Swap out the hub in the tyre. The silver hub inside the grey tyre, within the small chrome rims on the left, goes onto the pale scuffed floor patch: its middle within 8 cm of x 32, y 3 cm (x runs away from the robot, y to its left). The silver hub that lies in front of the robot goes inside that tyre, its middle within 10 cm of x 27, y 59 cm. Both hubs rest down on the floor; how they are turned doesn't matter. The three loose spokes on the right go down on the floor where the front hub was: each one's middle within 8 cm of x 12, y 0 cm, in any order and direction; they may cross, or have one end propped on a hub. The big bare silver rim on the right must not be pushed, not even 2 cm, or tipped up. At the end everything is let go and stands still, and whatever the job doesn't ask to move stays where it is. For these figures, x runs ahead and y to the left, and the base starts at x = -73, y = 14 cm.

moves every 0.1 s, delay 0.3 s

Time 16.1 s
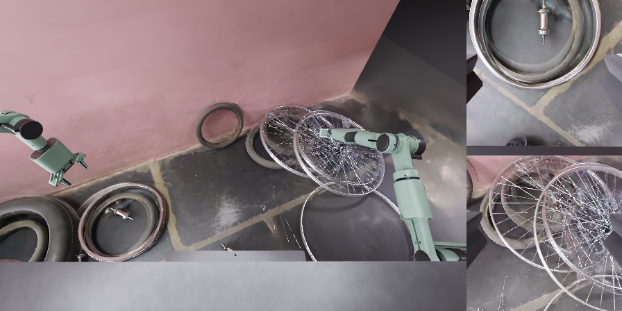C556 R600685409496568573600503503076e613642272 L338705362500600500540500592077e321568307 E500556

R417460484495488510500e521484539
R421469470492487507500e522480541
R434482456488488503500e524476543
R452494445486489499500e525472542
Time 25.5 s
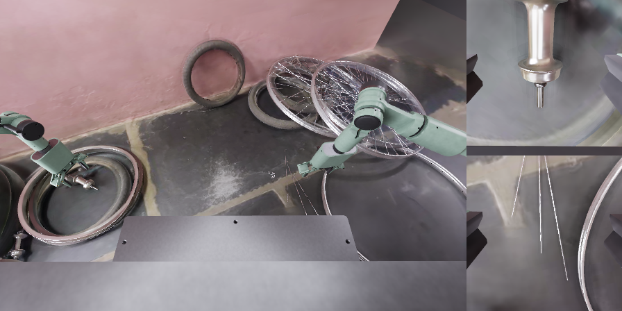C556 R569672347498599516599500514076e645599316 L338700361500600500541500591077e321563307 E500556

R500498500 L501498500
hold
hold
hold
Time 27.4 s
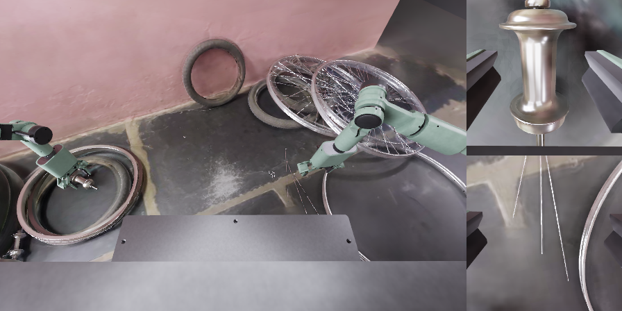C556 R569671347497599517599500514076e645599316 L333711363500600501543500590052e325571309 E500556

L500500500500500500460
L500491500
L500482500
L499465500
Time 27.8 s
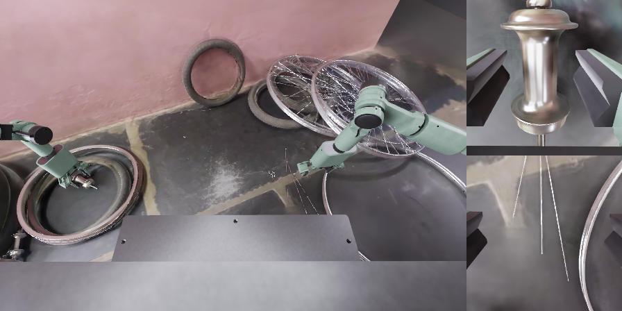C556 R569671347497599517599500514076e645599316 L334711363500600501543499590047e325570309 E500556

L499451502
L497450503
L498455502
L499475501
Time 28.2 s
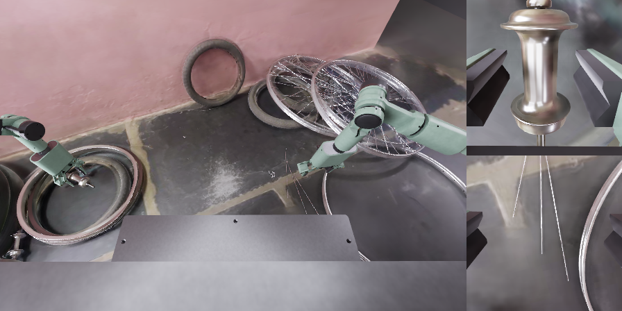C556 R569671347497599517599500514076e645599316 L334701362500600500543500590047e321564307 E500556

L499492502
hold
hold
hold
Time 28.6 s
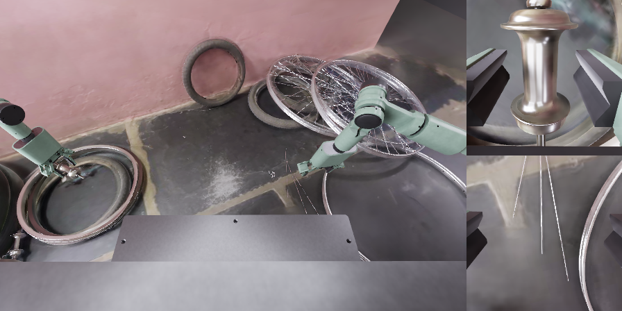C556 R569671347497599517599500514076e645599316 L333686363500600500543500590047e316554304 E500556

L515500501500502500490
L529499503501504499490
L546498504501507499490
L555497505501508499490
L560497507502509498490
L561498507502509498490
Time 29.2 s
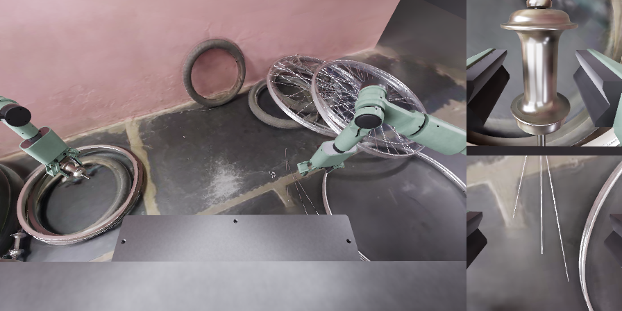C556 R569671347497599517599500514076e645599316 L341686363500600500547499589047e318555306 E500556

L561499506502509499490
L562499506502509499490
L562500506501509498490
L562501506501509498490
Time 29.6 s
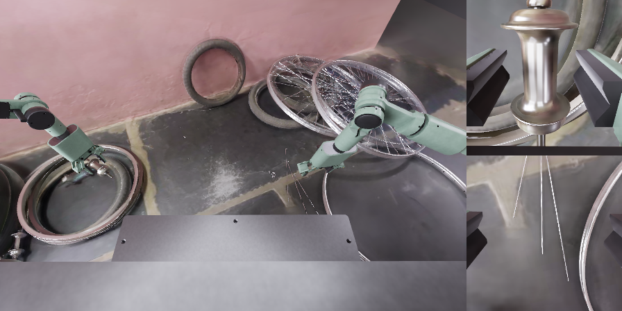C556 R569671347497599517599500514076e645599316 L366685365503600503557496582047e324558312 E500556

L562501506502509498490
L562502506502509498490
L562503505501509499490
L562503505501509499490
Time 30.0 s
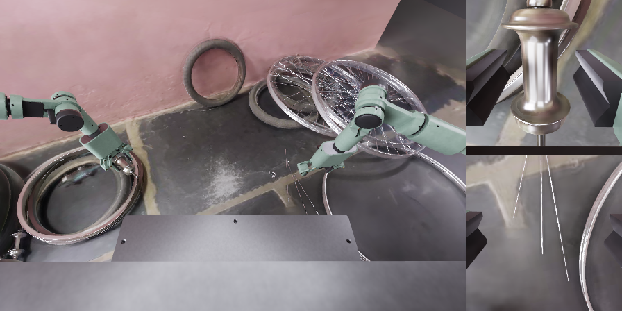C556 R569671347497599517599500514076e645599316 L392685368506600504566493574047e335563322 E500556

L563504506502509498490
L563505506502509498490
L562506505501509498490
L563505505501508498490
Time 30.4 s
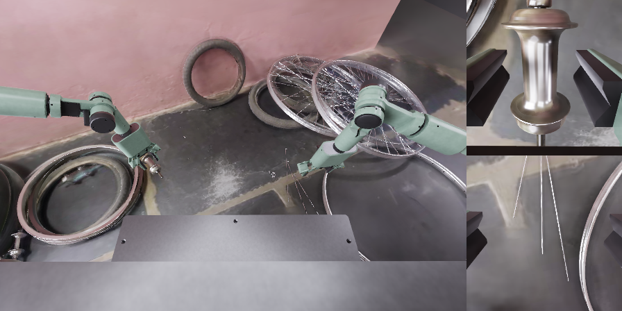C556 R569671347497599517599500514076e645599316 L418686369508600505576490565047e350568331 E500556

L562505505502508499490
L563505505502509499490
L563505505502509498490
L563505505501508498490
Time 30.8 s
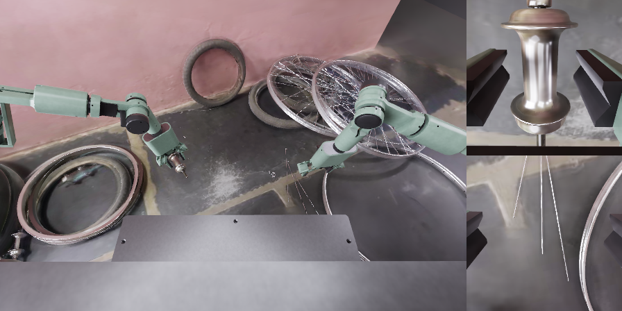C556 R569671347497599517599500514076e645599316 L443688372511599506582487555047e369572337 E500556

L558512504501509498490
L554518503502509498490
L536529501501505499490
L522537500
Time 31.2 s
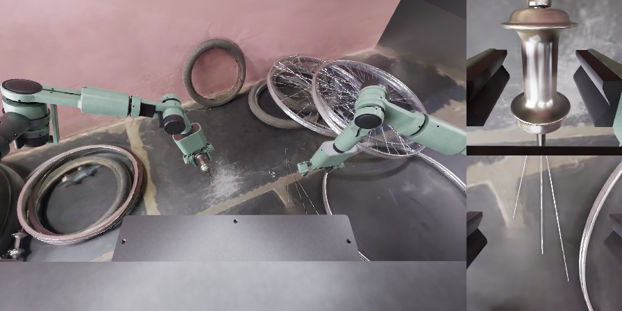C556 R569671347497599517599500514076e645599316 L469691374514599507589484544047e391576340 E500556

L510535498
L504528498
L501521498
L500517499
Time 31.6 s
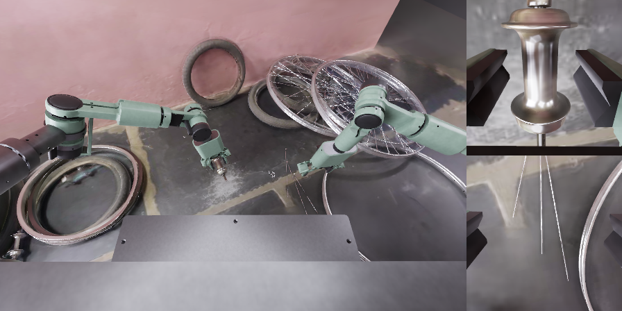C556 R569671347497599517599500514076e645599316 L482702376516598508591482538047e408583336 E500556

L500510499500500500520
L500504499500500500520
L500501500500500500519
L500501500500500500509
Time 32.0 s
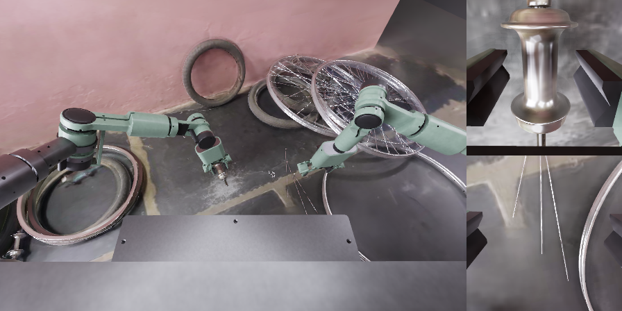C556 R569671347497599517599500514076e645599316 L482710375516598507591482538047e412589332 E500556

hold
hold
hold
L499492499
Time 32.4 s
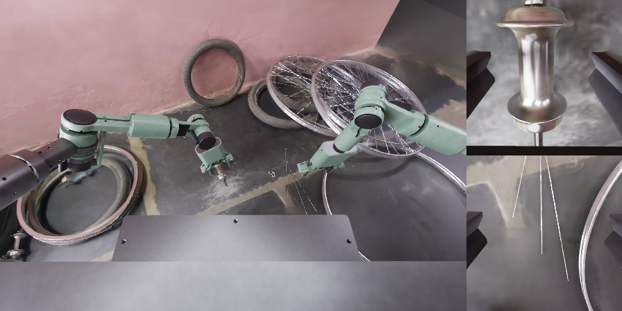C556 R569671347497599517599500514076e645599316 L483711375516598507591482538065e412588333 E500556

L497482499
L495466495
L494455490500499500500
L501470470497492503500
L507489452493485506500
L513499441492485506500
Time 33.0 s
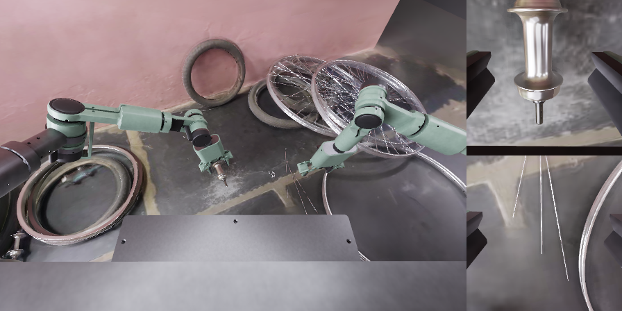C556 R569671347497599517599500514076e645599316 L482701372517598507591482538065e407584336 E500556

L514502440493485505500
L514504440493486505500
L514504440493486505500
L513504441493486505496
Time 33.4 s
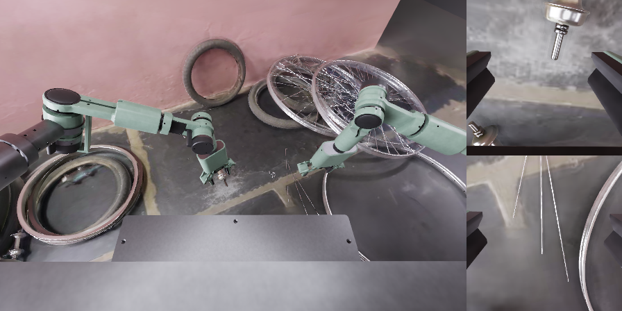C556 R569671347497599517599500514076e645599316 L485695353509600501581493558065e408580337 E500556

L512503443493486505500
L510503456495489504500
L508502468496493503500
L504501484498496501500
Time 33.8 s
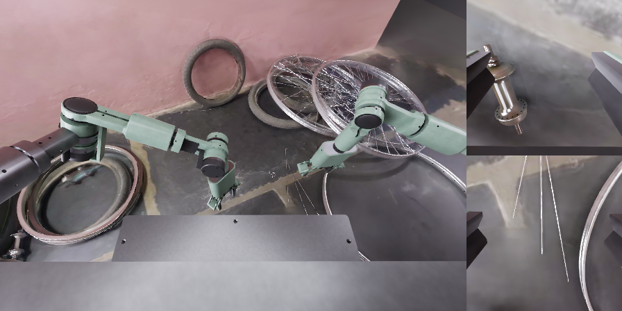C556 R569671347497599517599500514076e645599316 L490697329502600492566505575064e416583334 E500556

L501501496
hold
hold
hold
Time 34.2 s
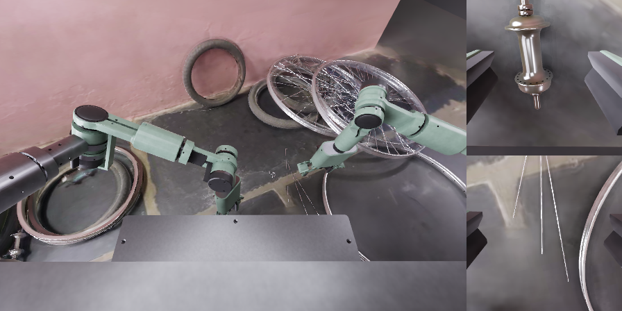C556 R569671347497599517599500514076e645599316 L493697317500599487558511580061e421586332 E500556

R502510499499499499490 L500506494499499501500
R504519497498497499490 L501512490498497501500
R507534494496495499472 L500517488499497500500
R509547491494493498480 L500519489499497500500
R511555489493492498466 L500519493
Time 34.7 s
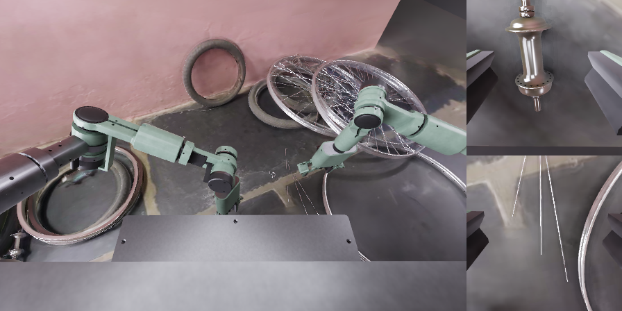C556 R569672347498599516599500515071e645599315 L493699316500599486557511581061e421587331 E500556

R511558488492491498481 L500519495e501518488
R510552490493493498474e492521484 L500517496e500518488
R507544492495494498490e489522484 L500516496
R504535494497497499493 L500509498500500500489
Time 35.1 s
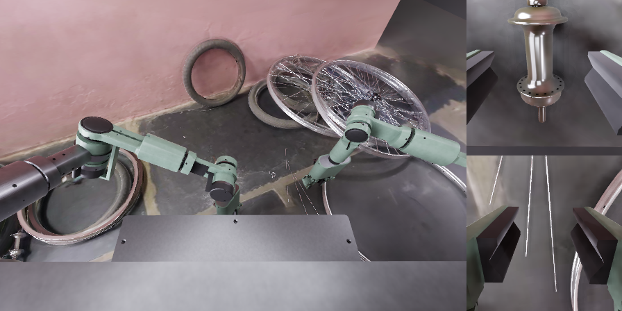C556 R574692344499600507596499526029e646604311 L493706313500599485554512583061e422592328 E500556

R501526497 L500503499500500500489
R500514499 L500501500500500500460
R500504499e498506495 L500500500500500500460
Re499504495 L500500500500500500462
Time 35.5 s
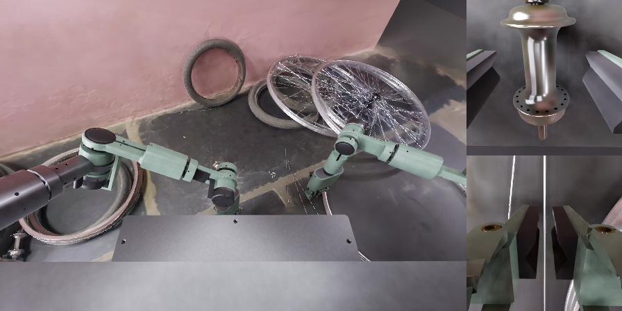C556 R576709341501600501594499533009e643610306 L493711312500599485554513583054e422596325 E500556

L500501500500500500477
L499501500500500500477
L500500500500500500477
L500492500
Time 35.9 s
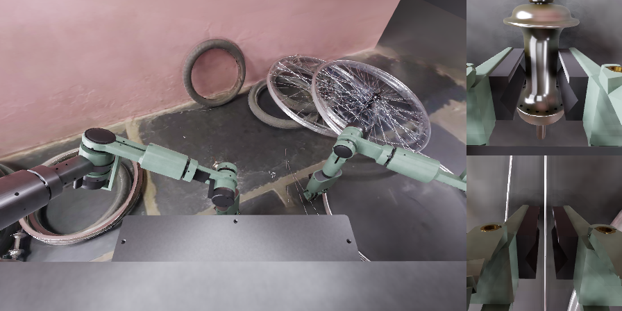C556 R576711341501600501594499533009e642612304 L493711311500599485554513583023e422596325 E500556

L500485500
L500473500e493494507
L500463501e491491509
Re498506494 L500462501
Re498506494 L500464502
